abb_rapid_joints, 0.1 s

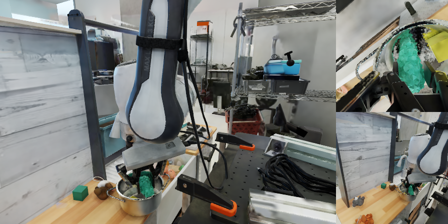R joints 24 49 -13 -125 2 173 45, 509 58 43, 3 -15 -99, 54 83 -11, 39. Camera 209 417 382, 51 -82 -25, -85 -53 0
MoveAbsJ [23.7,48.7,-13.0,-124.6,2.5,173.5,44.9], vmax, fine, tool0;
g_MoveTo 38.9;

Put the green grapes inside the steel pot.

MoveAbsJ [21.6,50.8,-11.3,-122.3,2.9,174.5,44.5], vmax, fine, tool0;
g_MoveTo 0.3;
